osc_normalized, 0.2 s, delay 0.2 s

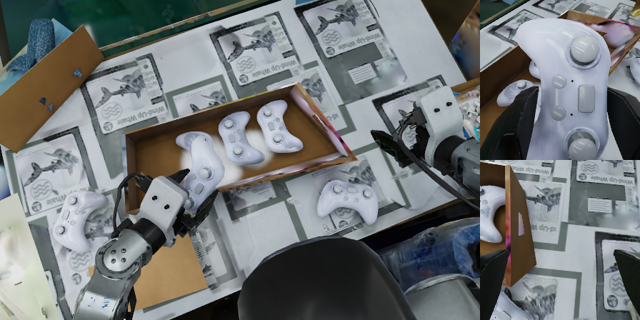R 255 -269 173, 73 13 -67, 15 -99 -2, 80. L 253 76 180, 51 -75 -43, -82 -57 2, 52. Camera 113 56 771, 26 -9 -96, -30 -95 0

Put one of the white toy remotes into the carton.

[0.000, 0.000, 0.000, 0.000, 0.000, 0.000, -1.00, 0.103, 0.062, -0.028, 0.064, 0.074, 0.227, 0.73]
